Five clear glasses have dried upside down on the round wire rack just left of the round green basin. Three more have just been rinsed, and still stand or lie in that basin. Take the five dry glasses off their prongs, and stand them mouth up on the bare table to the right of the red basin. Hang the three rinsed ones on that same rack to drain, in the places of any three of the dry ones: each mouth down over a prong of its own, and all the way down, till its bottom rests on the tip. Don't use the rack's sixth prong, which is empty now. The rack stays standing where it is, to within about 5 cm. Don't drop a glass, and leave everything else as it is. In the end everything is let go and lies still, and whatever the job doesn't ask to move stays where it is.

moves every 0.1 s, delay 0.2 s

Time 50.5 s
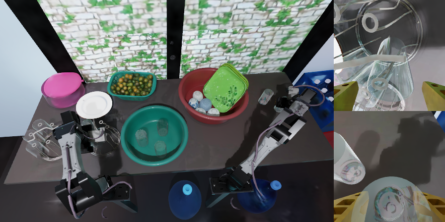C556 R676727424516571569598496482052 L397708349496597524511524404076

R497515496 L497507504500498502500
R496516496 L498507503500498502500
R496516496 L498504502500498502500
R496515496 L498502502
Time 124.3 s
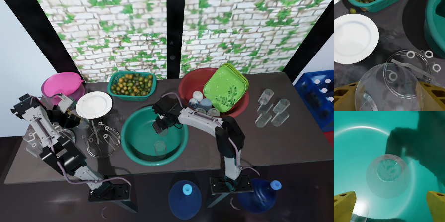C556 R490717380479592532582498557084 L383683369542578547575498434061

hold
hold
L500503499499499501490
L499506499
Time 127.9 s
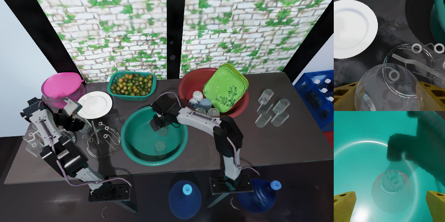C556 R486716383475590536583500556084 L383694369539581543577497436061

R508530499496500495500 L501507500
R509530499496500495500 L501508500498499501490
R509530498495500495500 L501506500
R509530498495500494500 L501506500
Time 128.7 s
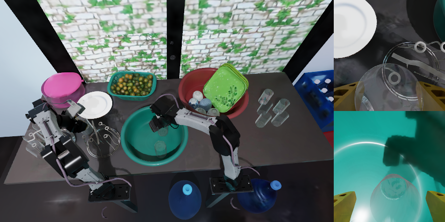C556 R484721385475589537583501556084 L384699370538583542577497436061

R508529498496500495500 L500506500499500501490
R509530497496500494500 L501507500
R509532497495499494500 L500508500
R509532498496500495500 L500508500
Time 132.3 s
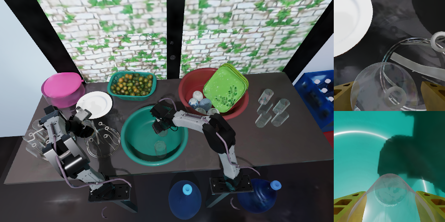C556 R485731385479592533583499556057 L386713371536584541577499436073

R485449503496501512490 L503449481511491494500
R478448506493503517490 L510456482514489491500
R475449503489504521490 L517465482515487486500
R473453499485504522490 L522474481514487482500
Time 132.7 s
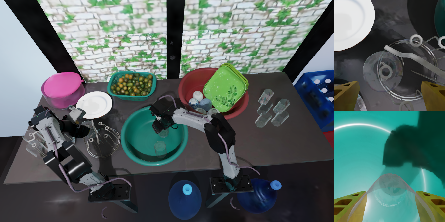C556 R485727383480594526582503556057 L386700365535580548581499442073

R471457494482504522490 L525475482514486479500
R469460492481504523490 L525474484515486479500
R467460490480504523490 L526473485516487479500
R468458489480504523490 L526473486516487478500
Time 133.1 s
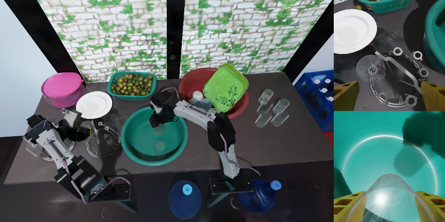C556 R481717382466593512583524551057 L393690357536566565589497454073

R467457489479503523490 L528475487516488477520
R468456488478503523490 L529477487516489476520
R468456488478503523490 L532480487514491473510
R469455488477503523490 L534482487514493472500
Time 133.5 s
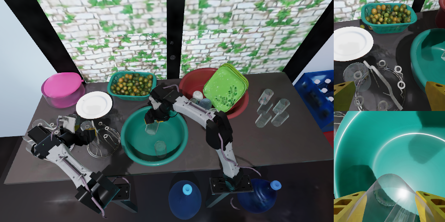C556 R473711380450587495579548539057 L402682352535547581593491464088

R469454488477502522490 L537486488512497470500
R469453488477501522490 L540490488509501468500
R477460491483500518490 L528494492504502473500
R478459491483500518490 L527500494501504470500
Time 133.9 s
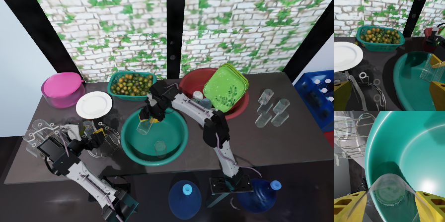C556 R465704377436574479570567524057 L414675347536523590593484467093

R476456492481499519490 L528502495501504470500
R473452491478498520490 L532504496501506466500
R473451488476497520490 L528504500498506461500
R474451485475496519490 L515507506493503460500
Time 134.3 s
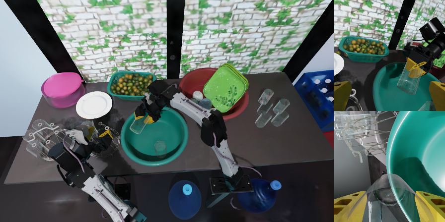C556 R458699375427560469561579509057 L425673344545504589587476457093

R477452483476495517490 L502507510490499465500
R482457483479494514490 L493505512491495473500
R486460485480493511490 L489504511493494482500
R487462486482493510490 L489503509495493488500
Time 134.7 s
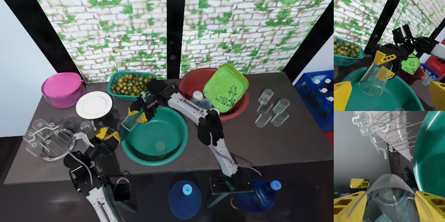C556 R451693374419541459548587492057 L435673343556489582571455446093

R487463487484493510490 L490502508497494493500
R490466487486494509490 L491502507498495495500
R492467487488494508490 L491502507498495497500
R494470487488494506490 L491503506498495497500
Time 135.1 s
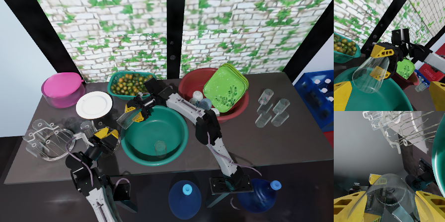C556 R446689374417528452542588479057 L435673344553486583566446448093

R495476487487493504490 L492503506499496498500
R495480488488493504490 L494503505498497499500
R496484488491494503490 L496502503
R499487488493495501490 L498501502
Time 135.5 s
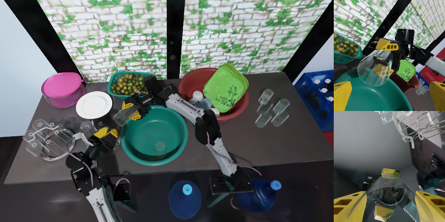C556 R444683374416518449536589472057 L433673345551485585567444451093

R500489487495495501490
R500489488497496502490 L501498499
R500489489498496502490 L501498499
R500488489499496502490 L501497499
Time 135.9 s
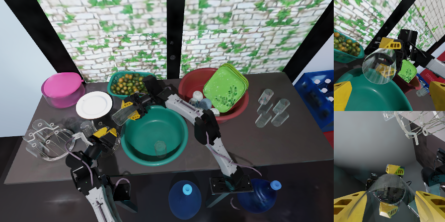C556 R443683374416515447536587467057 L432674346549486586567443453093

R501486490500496503490 L501497499
R501487493501497503490 L501497499
R501488497 L501497499
R501488499502500502490 L501497499
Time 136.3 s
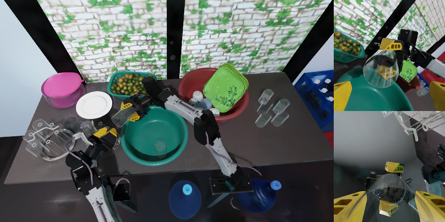C556 R443683371418513444537586465058 L432675346549486586567443453093

R501489500502500502490 L501497499
R501490500502501502490 L502497499
R501492500 L502497499
R501494500 L501497499
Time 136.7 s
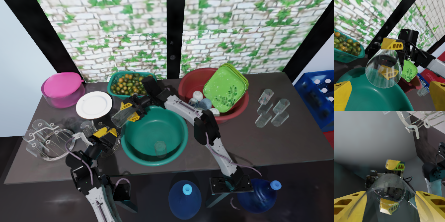C556 R443682371419512443537586466058 L432675346549486586567443453093

R501495500 L501498499
R501495500
R501495499
R501496500
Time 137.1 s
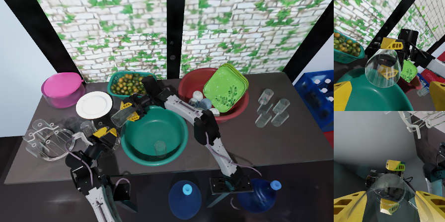C556 R443681371418512443536587466058 L432674346549486586567443452093

hold
R500503501
R499506502
R499506502
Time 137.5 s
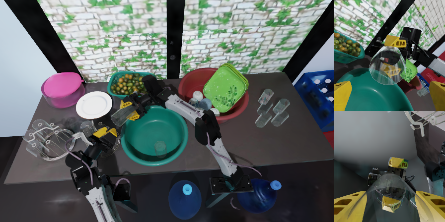C556 R443678370418512444535588467058 L432674346549486586567444452093

R499506501
R499506501
R500505501
R500504501
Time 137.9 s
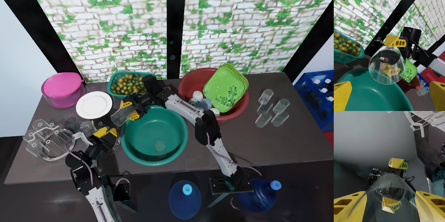C556 R443679371418512444535588467058 L432674346549486586567443452093

R500504500
R500503500
R500502500
hold
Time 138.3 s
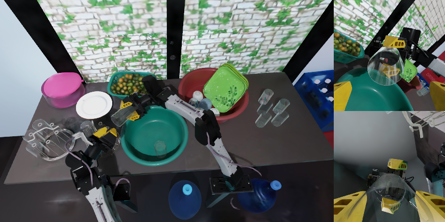C556 R443680371418512444536587467058 L433674346549486586567443452093

hold
L504501511
L508501521
L505503528499498500500
L496503525499494500500
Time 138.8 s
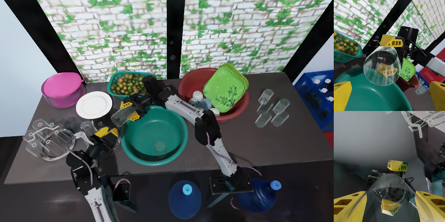C556 R443680371418512444536587467058 L435674347553486584565443449093

L494502522500493500500
L497499518501494500500
L499502517500496500500
L498502515500496500500
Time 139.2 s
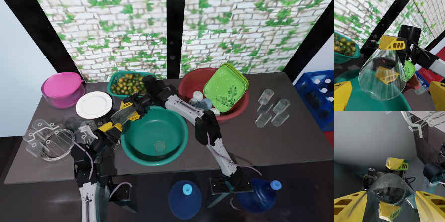C556 R443680371418512444536587467057 L437674353553486584565443449093

L498501513500496500500
L499502512500497500500
L499501512
L500501511
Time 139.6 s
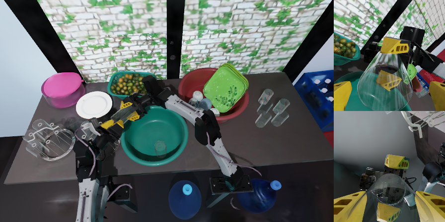C556 R443680371418512444536587467057 L438675357552486584565443450093

L499501509
L498500506
L497499504
L498499502
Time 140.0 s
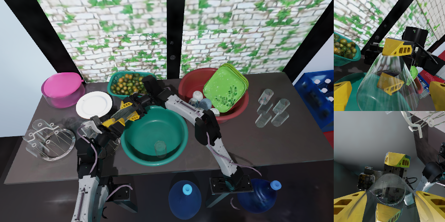C556 R443680371418512444536587467057 L439675359551487585566442451093

L499499502
L499499502
L499500502
hold
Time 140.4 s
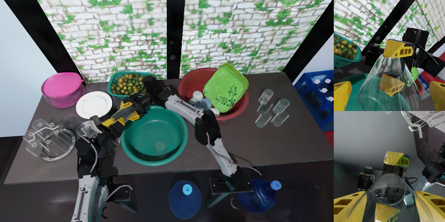C556 R443680371418512444536587467057 L439675360551486585566443452093

hold
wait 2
L502502501
L503504501
L503504501
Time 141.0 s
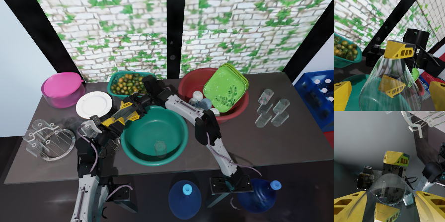C556 R443680371418512444536587467057 L439675360550486585566443452093

L501505501
L500506501
L500506501
L500506501
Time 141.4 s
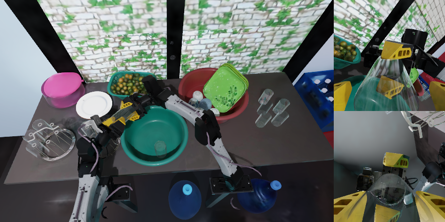C556 R443680371418512444536587467057 L439674360550485585566443451093

L500506500
L500506500
L500506500
L500506500
L500506500
L500505500
L500503500
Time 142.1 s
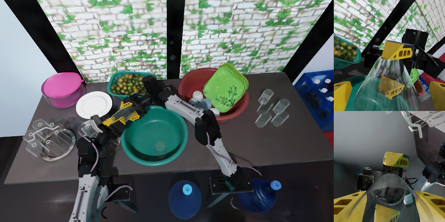C556 R443680371418512444536587467057 L439675360550486585566443451093

hold
hold
hold
hold
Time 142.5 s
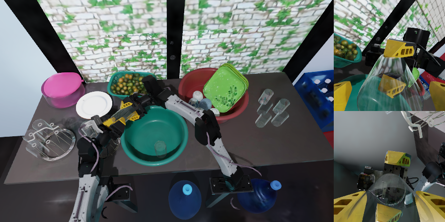C556 R443680371418512444536587467057 L439676361550486585566443452093

hold
L500500500500500500460
L500500500500500500460
L500500500500500500460
L500500500500500500460
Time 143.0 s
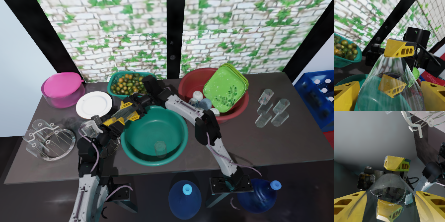C556 R443680371418512444536587467057 L439676360550486585566443452066

L500501500500500500460
L500501500500500500460
R500500501500499500534
R501500501500500500534
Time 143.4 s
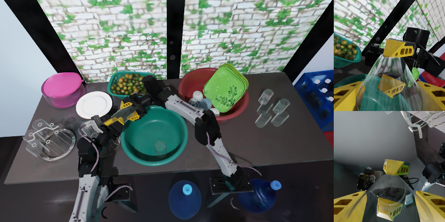C556 R443680371418512444536587467057 L439676360550486585566443452060

R503498505501500500527 L498498498
R505499511501502500500 L495491495502499500490
R514492518504504501500 L490486488501498503490
R524489526506506502500 L486482482499498505490
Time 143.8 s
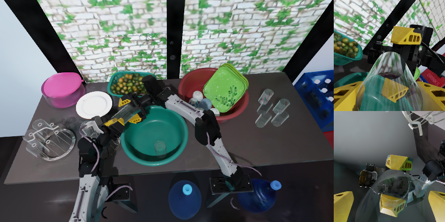C556 R444679370419512443536587466090 L439678361550488586566442453060

R526484528509506503500 L488473479501499506490
R529477529514509504500 L490464482500500509490
R529475526517510504500 L489464485496499512490
R530476525519512502500 L485463488493496515490
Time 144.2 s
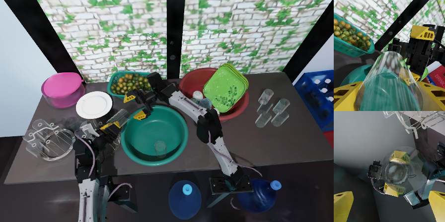C556 R450678377416514447537586464090 L433681357544500590570438465060

R531478528520514500500 L482463491492495517490
R531479531521516499500 L477463494492494518490
R531479531521516498500 L473464496492493519490
R530481530520515497500 L469468499491492519490
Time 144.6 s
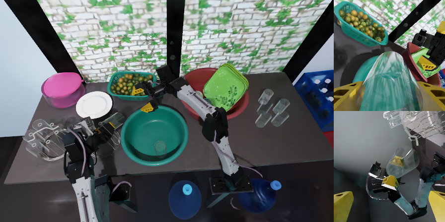C556 R460672384412519457533590471090 L427678353537523590577438484060

R529484530520515496500 L467471500490493519490
R525490528518513495500 L465475501488493519490
R522494526516512494500 L464477501487494519490
R517496521514510495500 L463480501486495518490
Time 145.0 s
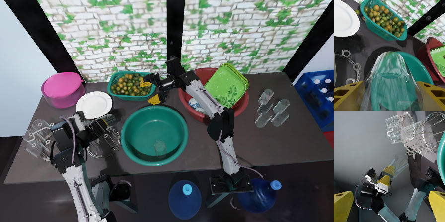C556 R470667392408527473533592480090 L418674351526546585585447503060

R513497517512508496500 L462483501486495518490
R509498511508506497500 L462486501485496517490
R507497507506504498500 L462490500483496516490
R506496505505503498500 L463492500483497515490
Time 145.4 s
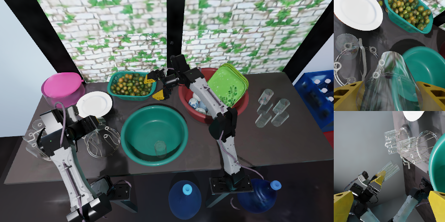C556 R474666397407532482535593486090 L408673351515568572590460519060

R506496505505503499500 L463494501482497514490
R505496505505503499500 L465498502482497513490
R505496505504503499500 L467501503481498513490
R505497505503503499500 L473503502483498511490
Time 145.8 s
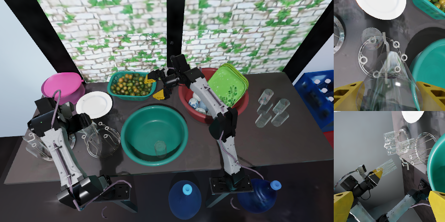C556 R474666398407533483535593488090 L398675352506585553592475530060

R503499503502502499500 L478503502487498510490
R501500502 L483502502491498509490
L487499502494498507490
L490497502496498506490
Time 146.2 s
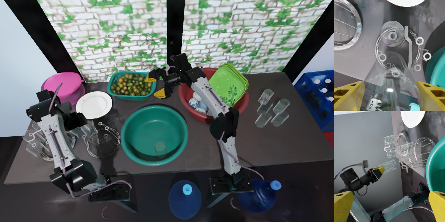C556 R476665399407534487536593490090 L390680352499594533593489535060

L492497502498498504490
L494497502499499504490
L495498503500499503490
L495501503499499503490
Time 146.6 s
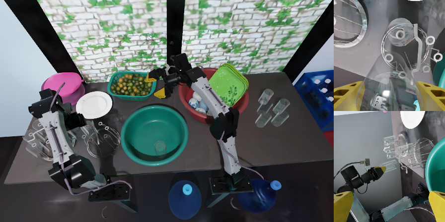C556 R476665399407535487536593490090 L388682352496596527593494536060

L496502503
L497502503
L498501502
L498500502
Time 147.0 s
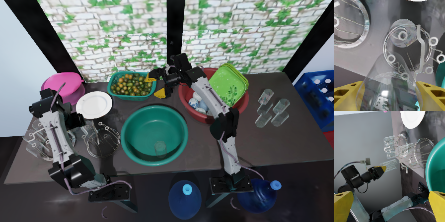C556 R476664399407535487536593490090 L387683352494596526593496536060

L498500502
L498500502
L499500502
hold
hold
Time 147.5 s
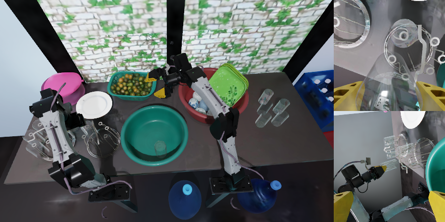C556 R476664399407535487536593490090 L387683353493596525593497536060

hold
hold
L499502501500499499490
L498505501
